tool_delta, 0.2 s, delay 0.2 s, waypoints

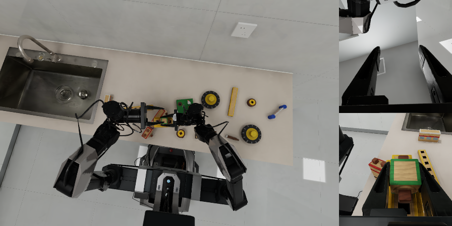R -37 760 101, -98 18 -3, -3 1 100, 31. L -39 593 101, 100 4 2, -1 -19 98, 47. Camera 950, -1 98 19, 100 1 0

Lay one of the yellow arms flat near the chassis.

R502599489449487515469 L534481456490526587501
